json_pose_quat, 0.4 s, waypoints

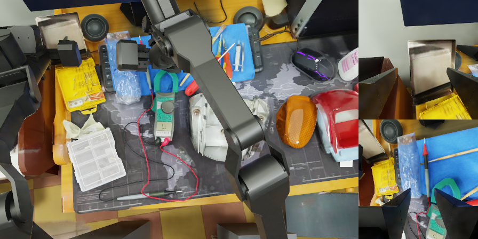R 472 60 106, 23 39 -89, 11 -92 -37, 39. L 555 319 86, 85 -1 -52, -1 -100 0, 85. Camera 152 1 752, 27 -1 -96, -3 -100 0
{"right": {"position": [0.472, 0.060, 0.106], "rotation": [0.195, -0.972, -0.032, -0.124], "gripper": 0.039}, "left": {"position": [0.555, 0.319, 0.086], "rotation": [0.002, 0.872, -0.006, 0.490], "gripper": 0.085}}

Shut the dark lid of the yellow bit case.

{"right": {"rotation": [0.194, -0.972, -0.031, -0.125]}, "left": {"position": [0.569, 0.306, 0.100], "rotation": [0.073, 0.919, -0.027, 0.386], "gripper": 0.086}}
